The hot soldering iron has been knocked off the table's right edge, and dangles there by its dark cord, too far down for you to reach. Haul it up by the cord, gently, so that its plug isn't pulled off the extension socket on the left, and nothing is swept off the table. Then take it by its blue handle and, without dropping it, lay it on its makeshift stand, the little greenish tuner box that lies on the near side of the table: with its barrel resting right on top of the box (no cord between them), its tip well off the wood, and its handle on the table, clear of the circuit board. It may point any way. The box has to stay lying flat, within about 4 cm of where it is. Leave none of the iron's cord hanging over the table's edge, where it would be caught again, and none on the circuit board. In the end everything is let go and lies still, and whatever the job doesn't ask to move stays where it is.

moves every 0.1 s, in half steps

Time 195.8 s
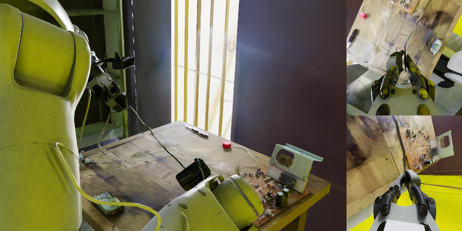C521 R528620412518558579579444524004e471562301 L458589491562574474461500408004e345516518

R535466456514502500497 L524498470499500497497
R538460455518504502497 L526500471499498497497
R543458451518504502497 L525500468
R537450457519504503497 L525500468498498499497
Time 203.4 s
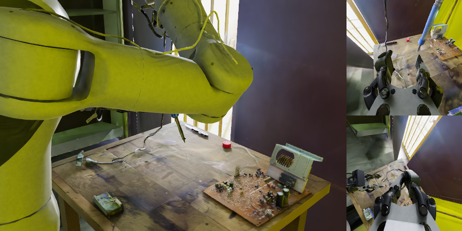C521 R493531510505549587595470512004e512539390 L473589506591524535536499407057e344549510

L513480475501504491500e497526482
L512484474500504493500
L512484477502504494500
L510488480502502494500
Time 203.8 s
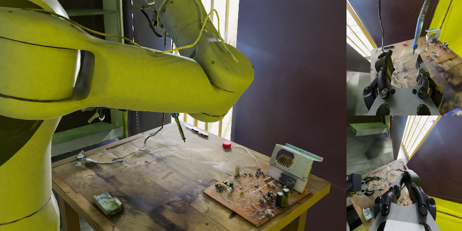C521 R493531509505550587595470512004e512538390 L476585502593519533534499406057e344552507

L508490484500502496500
L507492485500502496500
L505494492e497514486
L503496492e495514485
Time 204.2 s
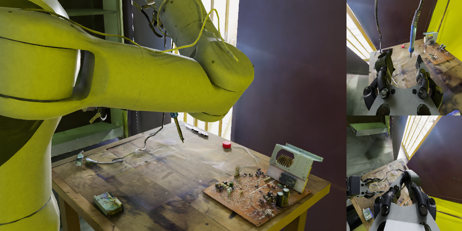C521 R493531509505550587595470512004e512538390 L477583500593516532533499406057e345555506

L503498492501502498500
L505494489
L504496490499500497500
L503498495
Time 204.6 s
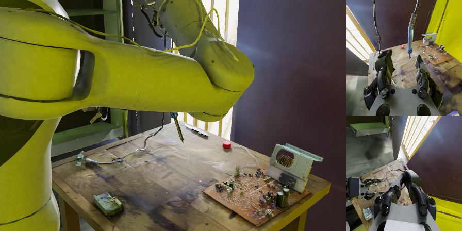C521 R493531509505550587595470512004e512538390 L478582498594514532532499405057e345556505

L502500497
hold
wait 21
L504500498501500498500
L509500496502498494500
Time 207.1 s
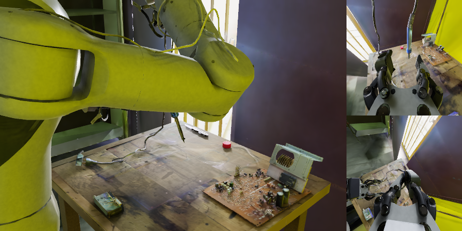C521 R493531509505550587595470512004e512538390 L479582498594513532532499405057e346559503

L520502494501492487500
L530504491501488479500
L538506489502488475500e533580431
L541506491503486473500e539580420
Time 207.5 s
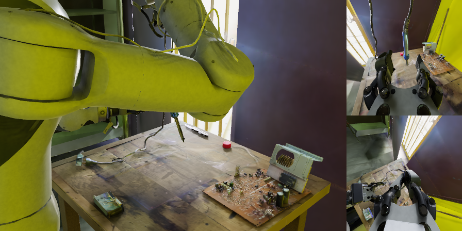C521 R493531509505550587595470512004e512538390 L484582496592499538538497408057e350569496

L537504502500484474495
L533500507500488478495
L526496507501490484500
L521496508501492487500e525526461
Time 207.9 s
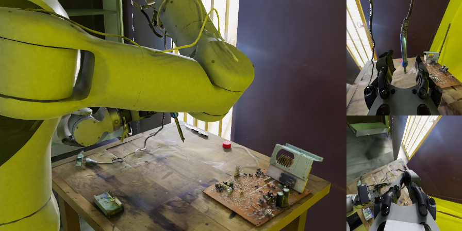C521 R493531509505550587595470512004e512538390 L491582497587484547546491412053e358580485

L515496510502494489500e518522464
L510498514501494491500
L510498511501496491500
L509496508500496493500
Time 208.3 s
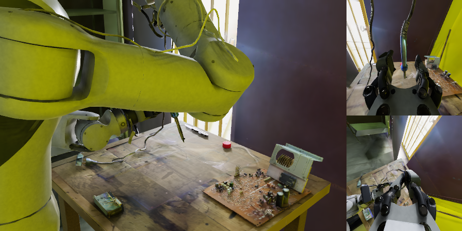C521 R493531509505550587595470512004e512538390 L494581499584477549548488413053e362584479

L509496508500496493500
L509496508500496493500
L506498509500496496460
L502498504501498498460e503504488
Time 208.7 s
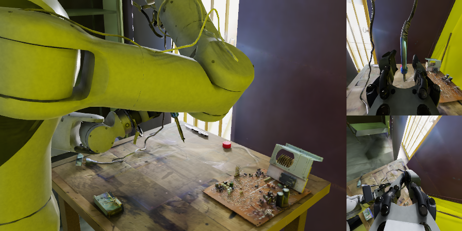C521 R493531509505550587595470512004e512538390 L495580500582473551550487414030e365585477

L501498503500500500460e499502490
L498502503499500502479
L497500501500500500487
L497500501500500500487
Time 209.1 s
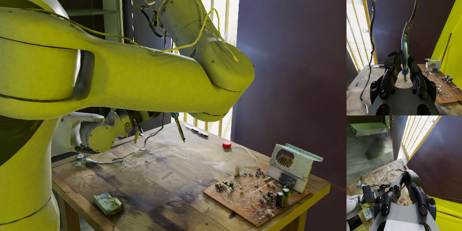C521 R493531509505550587595470512004e512538390 L495580500582473551550487414013e365585476

L499502502500500500487
L500502500
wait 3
R503502499498500503497 L498502499496500502490
R504504500 L498502499493500503490
R512506500500504507497 L497502498487500509490
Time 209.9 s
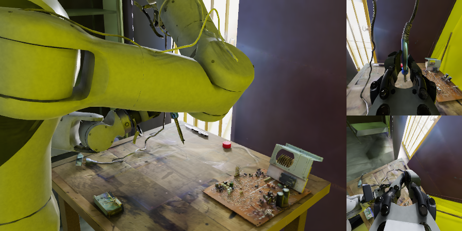C521 R494531509504550586595472512004e512538390 L495581500582477552550485415013e364585476

R513510501500506512497 L495504497481502514490
R522518500498508515497 L491504492475504517490
R526524500498508518497 L489504491469504518490e479496492
R530532498499510521497 L488504490468504520490e483498486
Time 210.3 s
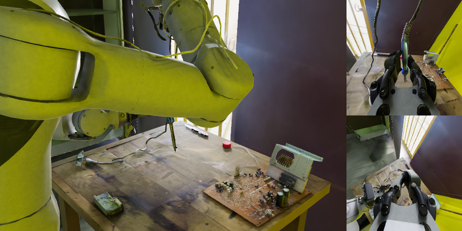C521 R498535510504551586598482506004e512541389 L494584498585500552551475417013e361584476

R532538494498510522497 L487504491468502520490
R531546489497512524497 L485506490469502518490
R533552486495514526497 L484508488471502519490
R529562481494512527497 L481512488470502521490e496504481
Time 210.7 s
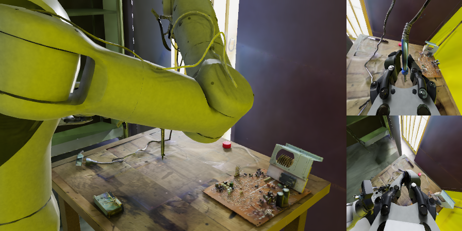C521 R504543507502554584600500498004e512547386 L490588496584526548555466423013e359583476

R529568481496512528497 L483510486471504519490e498508470
R519548486498508518497 L487504494482500510490
R512550484496508517497 L487506494483500508490
R510560480498510522497 L483518486477502514490
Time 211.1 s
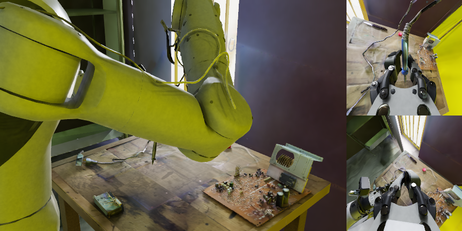C521 R508554504499555584599514491004e510554381 L487591494581542541558459429013e359584472

R512558481497508519497 L485512490482502513490e506508468
R507560481496508517497 L487510491482502513490e510512459
R505564482497510519497 L481516488476500515490
R503564481497508519497e477544480 L484512492481500511490
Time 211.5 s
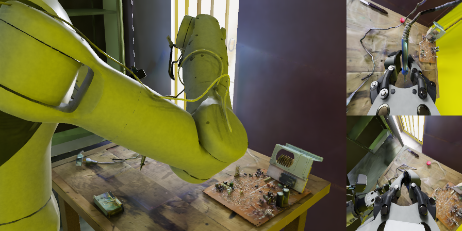C521 R510566501497556583595527485004e508561376 L484596491576557533561456434013e360585468

R500564481498508518497e474546481 L485510490481500511490e512508474
R495568482497510519497 L480520487477502514490e515510465
R494564484496508517497 L484516488479500510490
R490564482496506517497 L483518489480500513490
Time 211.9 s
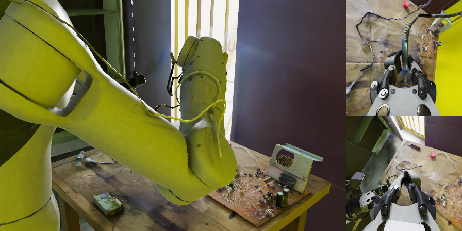C521 R509577498496557582591537479004e504568373 L480600489570567524565453440013e362586465

R489568481498508518497 L483522486479502515490e520508480
R489564484498508515497 L484518492482502513490e521508471
R485564483498506515497 L481524488478500512490
R483568482498506515497 L478528486476500515490
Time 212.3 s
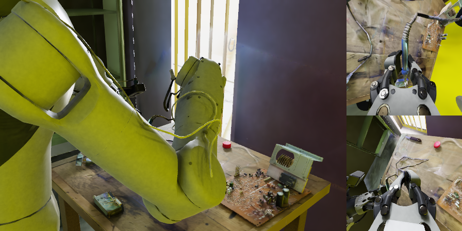C521 R507590495494557582584547474004e499575368 L476606485562578509570451447013e365588462

R486564481497506512497 L483524489481500514490
R485562483498504511497 L485524490482502513490
R480568483498504511497e464530482 L479530484476502515490e512502503
R480564483496504510497e466528483 L481528488480502513490e511502502
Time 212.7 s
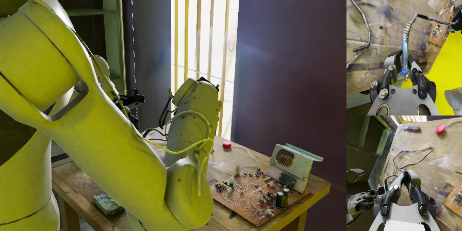C521 R504603491493558581580552470004e493580364 L471613482553585496574452454013e367588464

R479560484498502506497 L483528489482500513490
R477562483500500504497 L479536484479502515490
R477566480 L481536485480502513490
R480558483 L485532490486500510490
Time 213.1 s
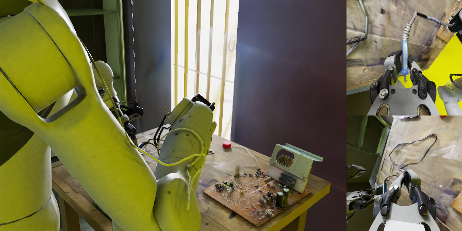C521 R501612489492557582578554470004e489583361 L468619479545588484578452459013e367588465

R484546488 L488528492491500506490e488494519
R488540490 L490524494494502506490e486494517
R489532491 L487522494497502505490
R491526492 L493516493496500502490
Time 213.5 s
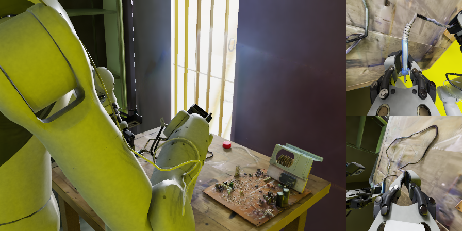C521 R499620487492557581578555469004e487585359 L466625478542589480580454461013e366587467

R493522493e484508495 L495512492496500502490
R493516496e486508496 L498506496e492494521
R495514497 L498506496e489494524
R495514497 L497508498499502502490
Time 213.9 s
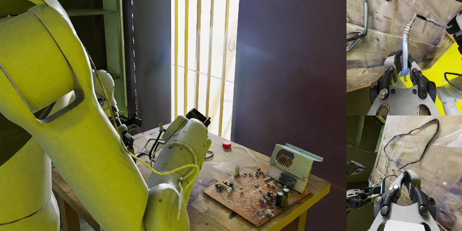C521 R498623486492558581578554469004e485586358 L465627477541589479580454462013e364586469

R495516497 L496510495
R493516496 L496510495
R495512497 L498506496
R495508497 Le496496514
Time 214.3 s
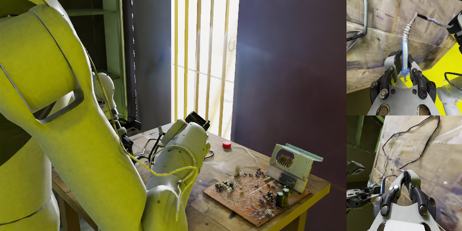C521 R497625486492558581578555469004e484586358 L464629476540589478581454463013e363586469

R496504500 Le496496517
R496502500
R498502499
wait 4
L500506500
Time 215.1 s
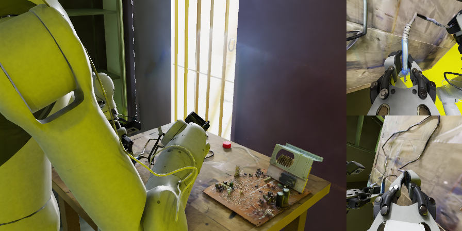C521 R497625486492558581578554469004e484586357 L464629476540589478581454462013e363586471

L501514498497502501490
L501520498
L502522501
L500522500
